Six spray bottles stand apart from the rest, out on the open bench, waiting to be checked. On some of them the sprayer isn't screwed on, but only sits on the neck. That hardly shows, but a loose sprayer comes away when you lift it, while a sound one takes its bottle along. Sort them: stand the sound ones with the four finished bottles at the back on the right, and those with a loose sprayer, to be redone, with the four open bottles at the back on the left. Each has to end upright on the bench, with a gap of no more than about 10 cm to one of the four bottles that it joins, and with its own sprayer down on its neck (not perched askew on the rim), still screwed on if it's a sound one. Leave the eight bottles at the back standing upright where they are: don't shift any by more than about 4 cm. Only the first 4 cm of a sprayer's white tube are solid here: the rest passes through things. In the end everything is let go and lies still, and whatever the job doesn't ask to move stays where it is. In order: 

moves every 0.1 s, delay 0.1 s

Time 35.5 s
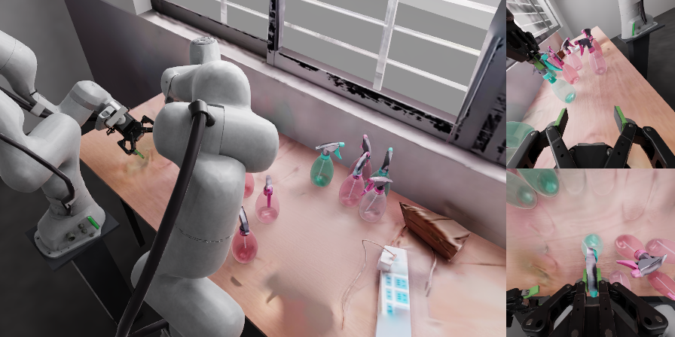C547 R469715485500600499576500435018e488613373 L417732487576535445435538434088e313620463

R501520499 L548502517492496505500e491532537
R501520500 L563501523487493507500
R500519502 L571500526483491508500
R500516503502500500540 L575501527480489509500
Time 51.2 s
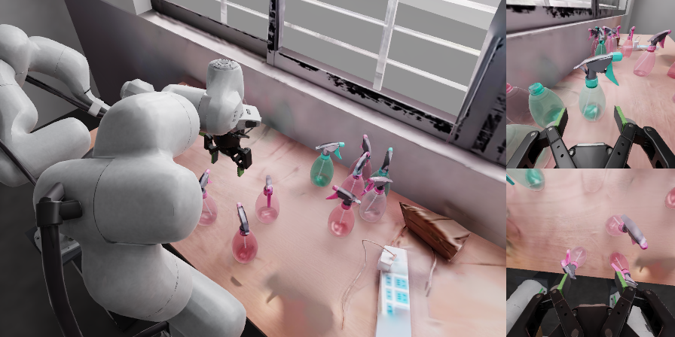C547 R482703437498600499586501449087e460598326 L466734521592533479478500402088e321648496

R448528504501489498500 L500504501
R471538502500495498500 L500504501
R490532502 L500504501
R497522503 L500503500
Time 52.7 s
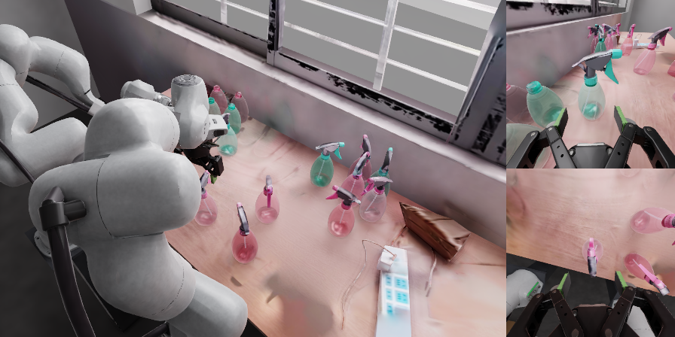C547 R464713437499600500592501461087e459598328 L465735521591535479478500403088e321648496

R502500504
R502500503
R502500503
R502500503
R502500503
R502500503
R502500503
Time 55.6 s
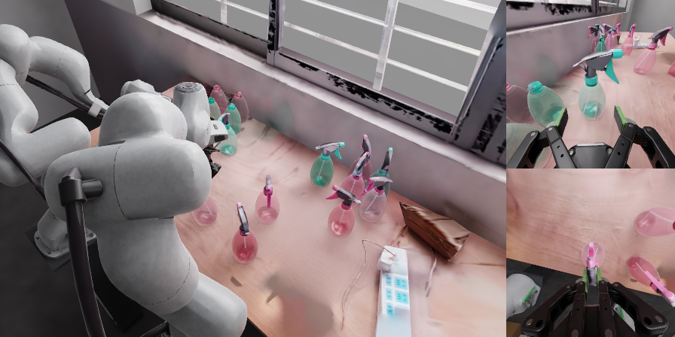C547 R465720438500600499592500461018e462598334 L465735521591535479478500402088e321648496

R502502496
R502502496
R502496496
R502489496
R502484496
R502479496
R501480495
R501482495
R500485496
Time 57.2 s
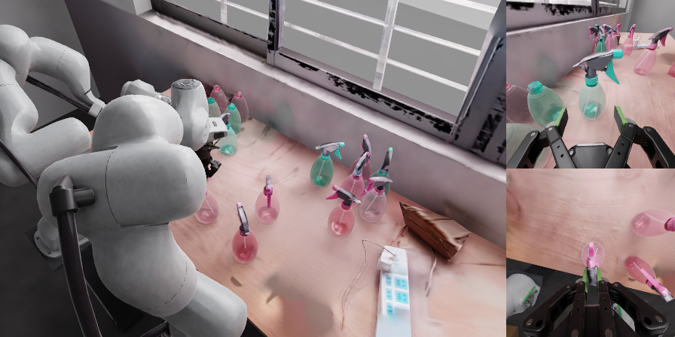C547 R465717438501600500592499461018e460598331 L466735521592534479478500402088e321648496

R499491498
R498492499
R497495499
R496498499
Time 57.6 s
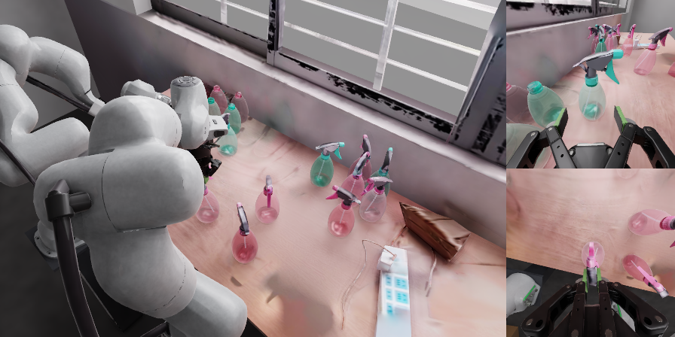C547 R466715438502600500592498461018e460598330 L466735521592534479478500402088e321648496

R496500500
R496500500
R496500500
R496500500
R496500500
R496500500
R496500500
R496500500
R497500500
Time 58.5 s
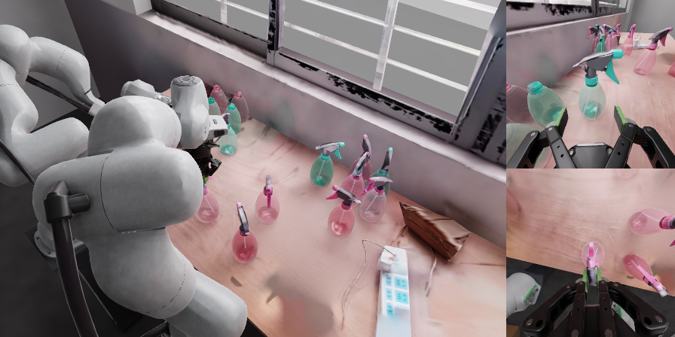C547 R466715437501600500592499461018e460598329 L466735521592534479478500402088e321648496

R498500500
hold
hold
hold
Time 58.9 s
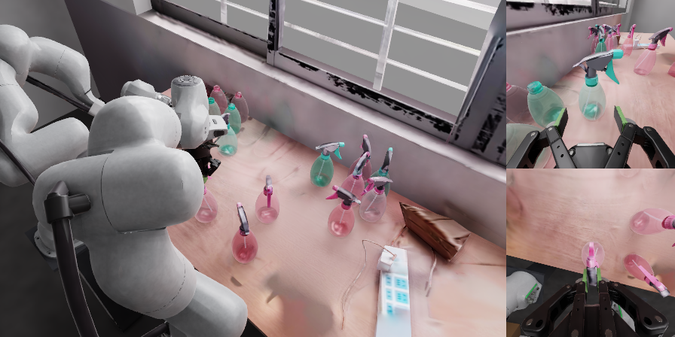C547 R465715437500600500592500461018e460598329 L466735521592534479478500402088e321648496

hold
R509495509500499500490
R519489518500498500490
R537488536500496500490
R552490551500494500490
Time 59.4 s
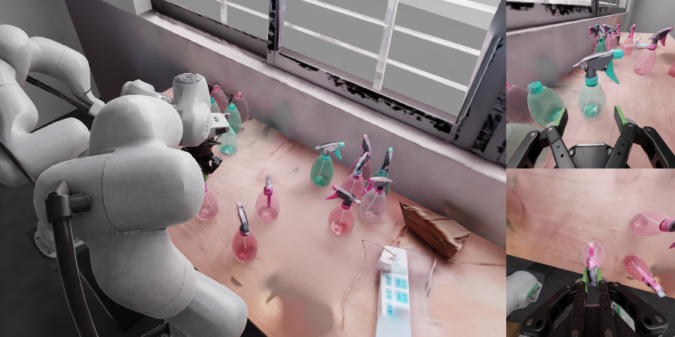C547 R467712439500600501593501462018e461598331 L466735521592534479478500402088e321648496

R566498563499491500490
R571506570497490500490
R574512572497488500490
R575515573497488500490
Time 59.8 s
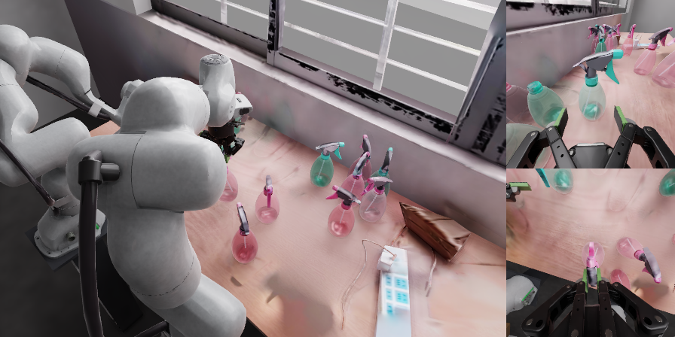C547 R484707454500600503596501470018e469599341 L466735521592534479478500402088e321648496

R579514564497487500490
R584512556497486500490
R590509535498486499490
R594508519499486499490
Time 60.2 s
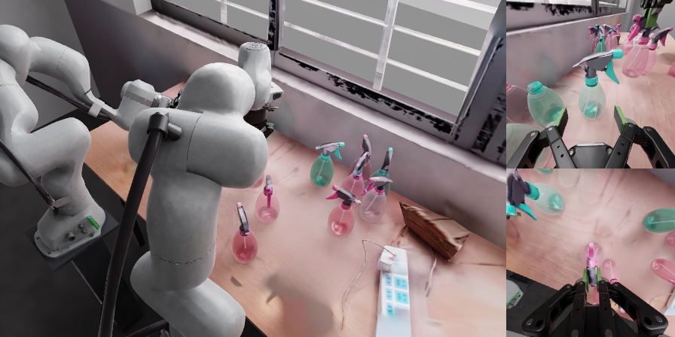C547 R507709470498600501599502484018e484604357 L466735521592534479478500402088e321648496

R592507493499487498490
R588506475499487497490
R582509461498488497490
R577511455498489497490
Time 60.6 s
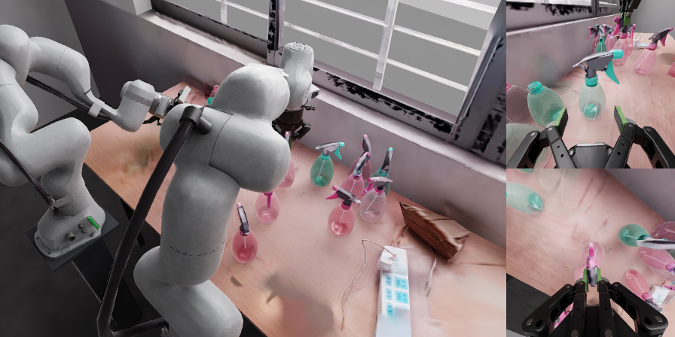C547 R534710468498600501600503497018e493607361 L466735521592534479478500402088e321648496

R565519457498491497490
R555526461499493498490
R536533473499495498490
R522536485500496498490
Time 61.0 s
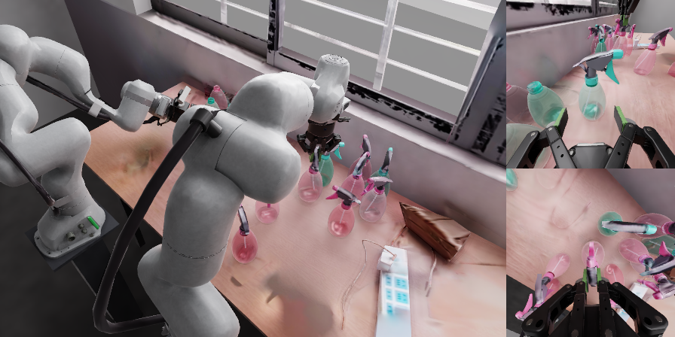C547 R555712456498600500600502506018e497608358 L466735521592534479478500402088e321648496

R510532495500497498490
R505526500500498497490
R504518501500499497530
R505513501500499497530
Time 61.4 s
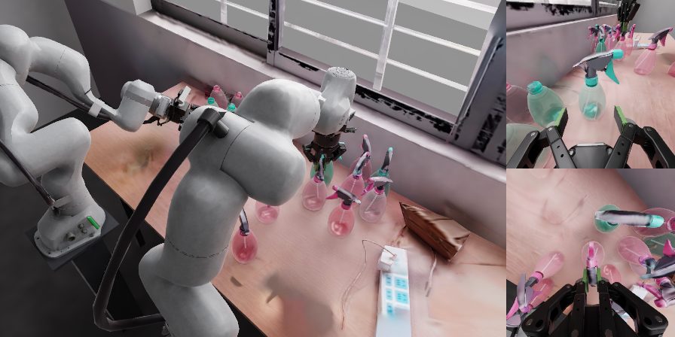C547 R557719453497600500600503508018e500608359 L466735521592534479478500402088e321648496

R505511500500499497530
R505511500500499497519
R505495500499499497506
R504479500499499497500
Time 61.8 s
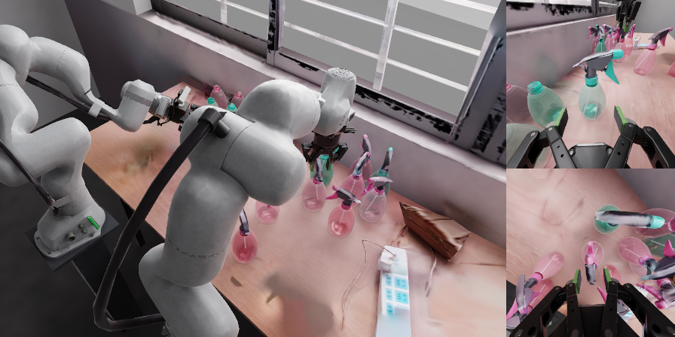C547 R557719453497600501600503508048e499608358 L466735521592534479478500402088e321648496

R494458495499499497540
R482441490499499497540
R455453480499499498539
R433471471500499499525
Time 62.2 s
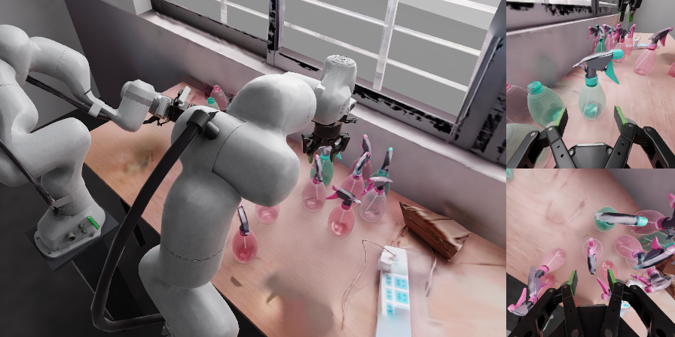C547 R556707453499600500600501509069e495606355 L466735521592534479478500402088e321648496

R417494462500500499511
R411510454
R418523453499502497500
R428530457500503496500
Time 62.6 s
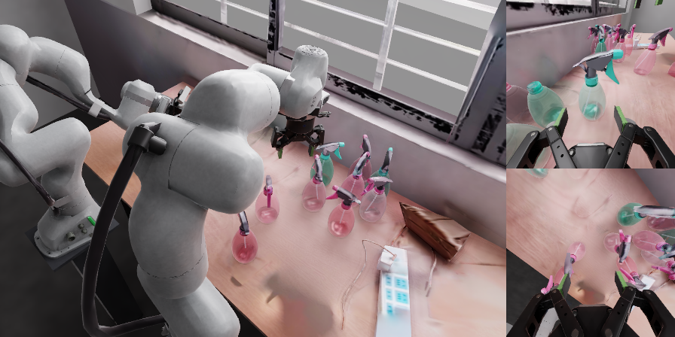C547 R532700446496600500599504512087e480600345 L466735521592534479478500402088e321648496

R453539468500504496500
R475544478501504496500
R492535488501504497500
R499525495501504499500
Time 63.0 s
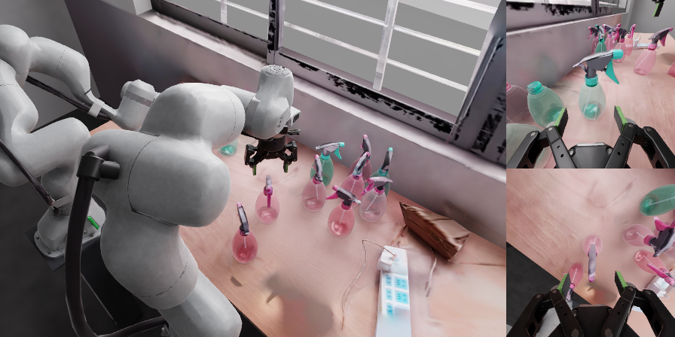C547 R516709436499600499599501512087e470598337 L466735521592534479478500402088e321648496

R501514500501504499500
R502509503501504499500
R502508503501503499500
R502508503501503499500
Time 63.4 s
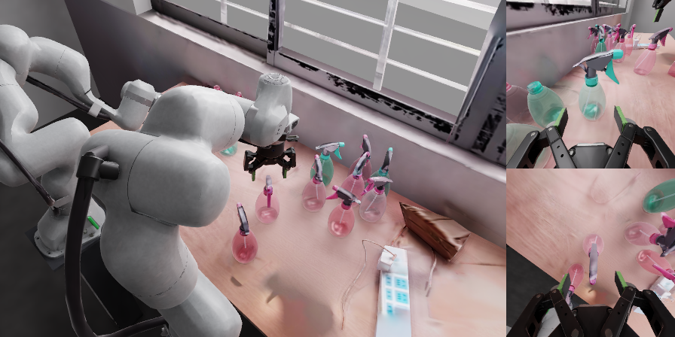C547 R516712435499600499599501512087e470598337 L466735521592534479478500402088e321648496

R502508503501503499500
R502508503501503499500
R502508502501503499500
R502508502501503499500
R502508502500503499500
R501508501
R501508501
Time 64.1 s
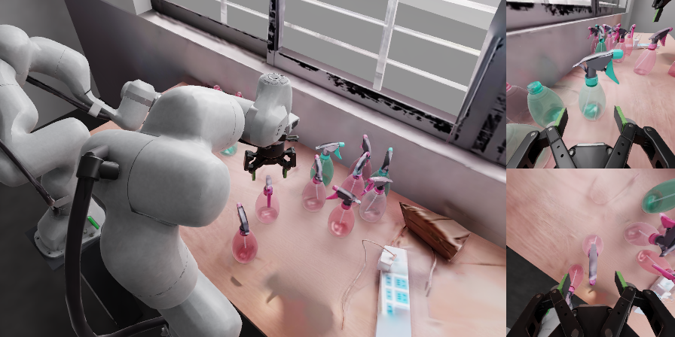C547 R516712436499600500599501511087e470598337 L466735521592534479478500402088e321648496

R501508501
R501508501
R501508501
R501507501
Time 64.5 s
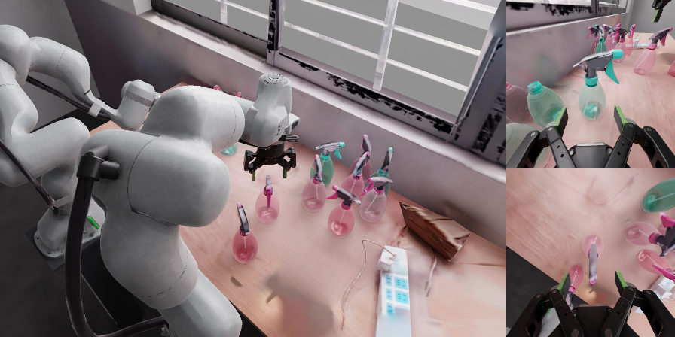C547 R516712436499600500599501510087e470598337 L466735521592534479478500402088e321648496

R502505501
R502503500
R503500500
R502499500
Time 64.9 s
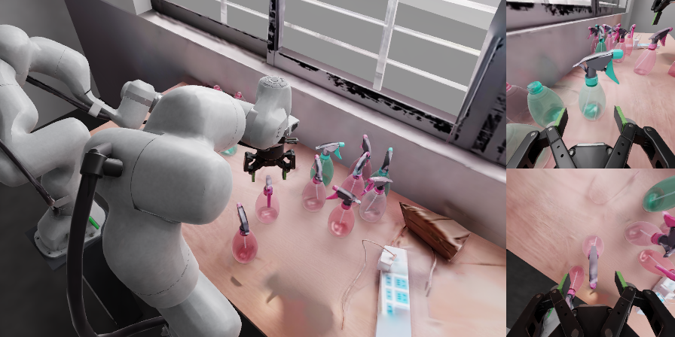C547 R516714436499600500600501509087e470598338 L466735521592534479478500402088e321648496

R502498500
R502498500
R502498500
R502498500
R502508499500503499500
R502517498500506499500
R502522498500506499500
R501523497499504499500
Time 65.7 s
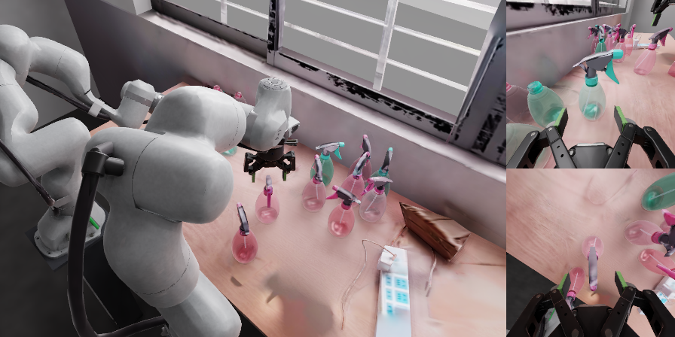C547 R516716436499600501600501505087e471598338 L466735521592534479478500402088e321648496

R502516498499502499460
R503509498499501499460
R504503499499500498460
R504500498499499498460
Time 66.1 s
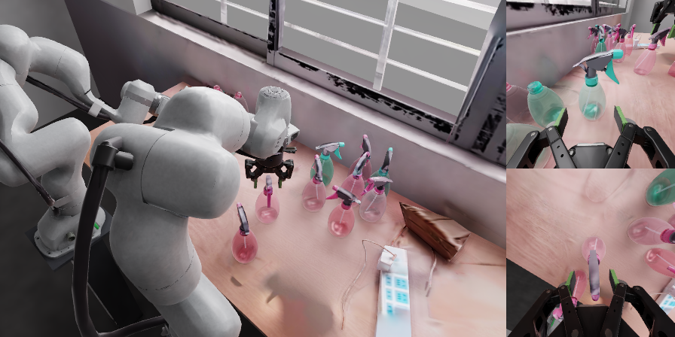C547 R515721436498600501600502501060e473598340 L466735521592534479478500402088e321648496

R503499498499499498460
R503499498499499498460
R503499498499499498471
R503499498499499498481
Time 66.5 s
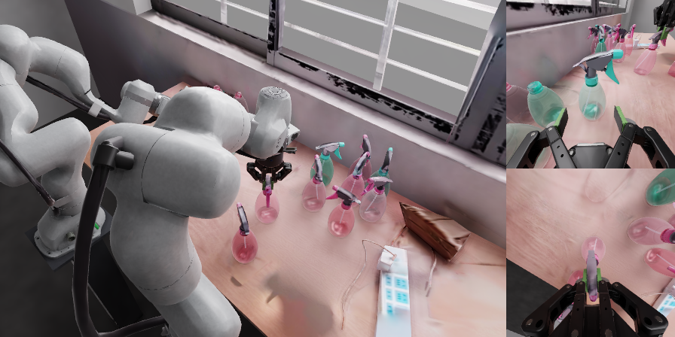C547 R516721436498600501600502501018e473598340 L466735521592534479478500402088e321648496

R503499498499499498481
R503499498499499498482
R502499499
hold
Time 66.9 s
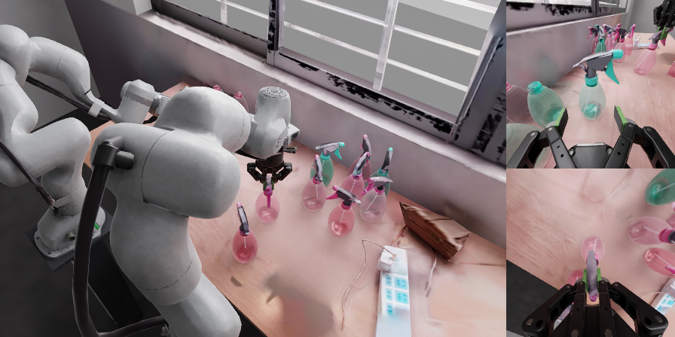C547 R516721436499600500600501502018e473598340 L466735521592534479478500402088e321648496

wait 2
R501492499
R501486499
R501481499
R501476499
R500479498
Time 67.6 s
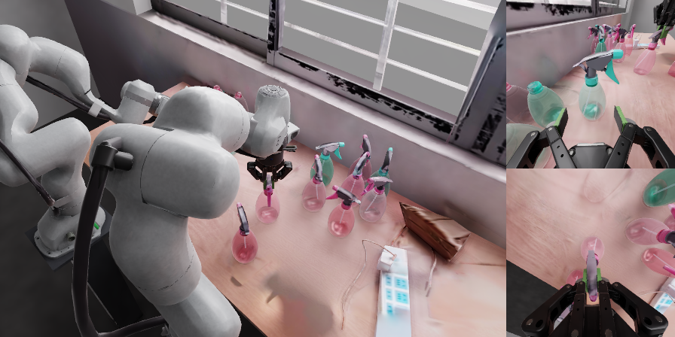C547 R516720436500600500600500502018e472598340 L466735521592534479478500402088e321648496

R500483497
R499488497
R499492497
R499493497
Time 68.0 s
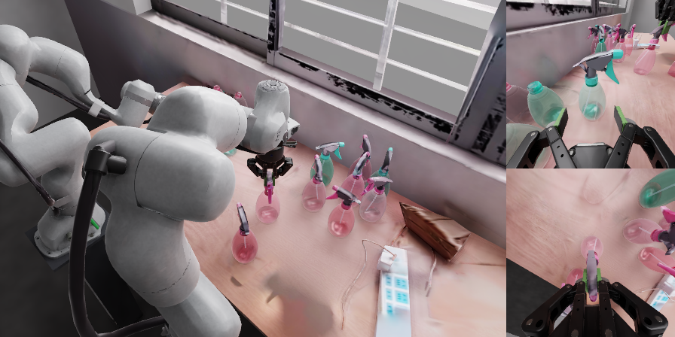C547 R517717436501600500600499502018e471598339 L466735521592534479478500402088e321648496

R499493497
R499493497
R499493497
R499493497
R499493498
R500494499
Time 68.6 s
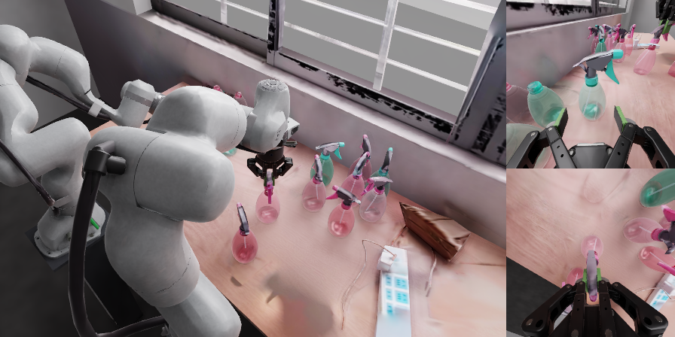C547 R516716436501600499600499502018e471598339 L466735521592534479478500402088e321648496

R500497499
hold
hold
R498501500
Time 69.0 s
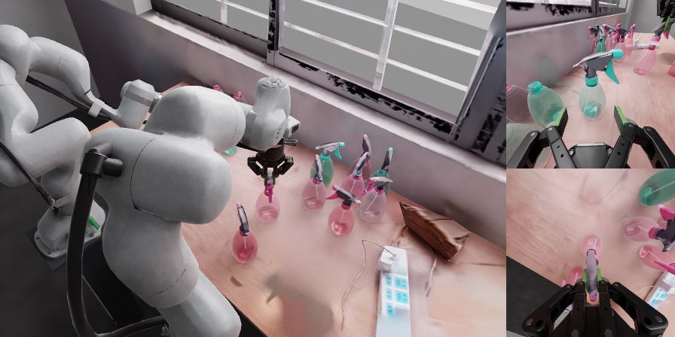C547 R517715435501600499600499502018e470598338 L466735521592534479478500402088e321648496

R498501500
R498501501
R498501501
R498501501
R498501501
R498501501
R498501501
R498501501
R498501501
R498501501
R498507501 L490500488
R498513501 L481499475
R498517501 L469499453500501500500
R498521501 L461497437500501500500
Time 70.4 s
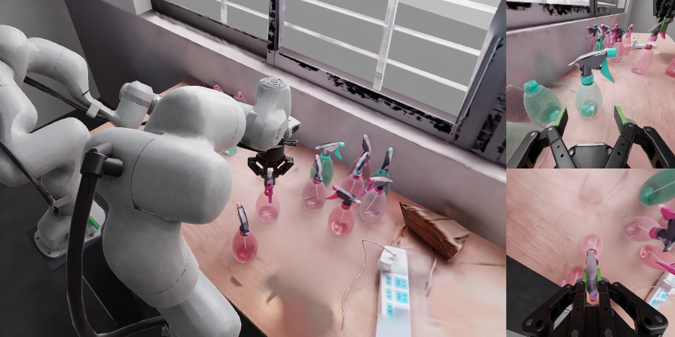C547 R517715435500600499600500502018e470598338 L463736517591534478477500403088e318648495

R499520502 L469496422501504501500
R500517503 L480496414501507501500
R500513503501500500540 L508497414501511502500
R500510503501500499540 L531499419501513502500
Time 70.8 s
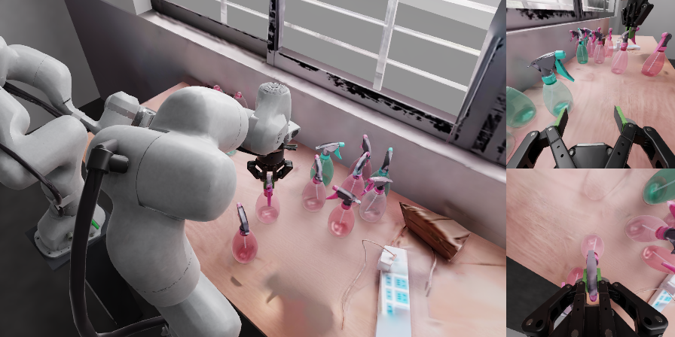C547 R516719435499600499600501502018e472598339 L455735494590532472471499404088e310647488

R501508503501500499540 L553499429502515502500
R501508503501500499540 L570498436501515501500
R501490502501500499540 L581496441500515500500
R501473502501500499531 L586495445499513499500
